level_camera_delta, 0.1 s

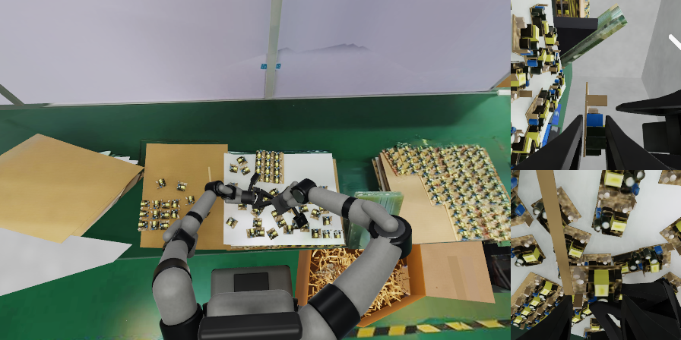R 112 1045 320, -14 97 19, -81 0 -59, 34. L 90 1078 341, 99 -2 -11, -2 -100 2, 16. Camera 1163, 1 91 40, 100 -1 0

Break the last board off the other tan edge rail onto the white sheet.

R497499498501498499502 L500500500500500500484
